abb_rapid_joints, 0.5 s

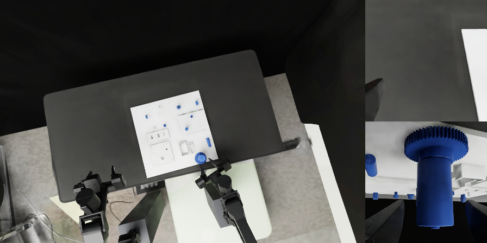R joints 7 48 13 0 -10 173, 269 -185 76, 78 28 -56, -34 94 0, 47. L joints 0 70 73 -44 1 0, 351 248 268, 76 -1 -65, 0 -100 1, 86. Camera 340 -87 1203, 14 -3 -99, -24 -97 0
T_ROB_R: MoveAbsJ [7.0,48.0,13.4,-0.3,-10.5,172.9], vmax, fine, tool0;
T_ROB_R: g_MoveTo 47.5;
T_ROB_L: MoveAbsJ [-0.1,69.7,73.3,-44.4,0.7,-0.3], vmax, fine, tool0;
T_ROB_L: g_MoveTo 85.9;

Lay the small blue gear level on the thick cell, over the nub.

T_ROB_R: MoveAbsJ [5.5,39.4,14.9,-10.6,-11.4,162.2], vmax, fine, tool0;
T_ROB_R: g_MoveTo 43.0;
T_ROB_L: g_MoveTo 86.0;
